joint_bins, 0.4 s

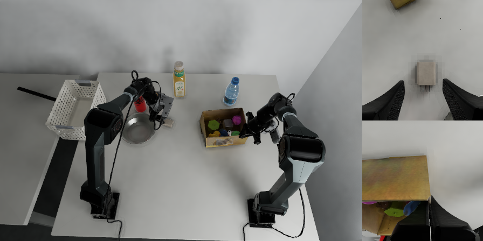R joints -8 101 -64 28 68 63, 286 -244 92, -8 43 -90, -99 -12 3, 3. L joints -17 122 -92 -24 63 100, 394 106 58, -5 -36 -93, -96 28 -6, 61. Camera -167 -8 939, 52 3 -85, 5 -100 -1

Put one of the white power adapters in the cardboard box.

128 128 128 128 128 128 0 124 141 125 129 125 128 167
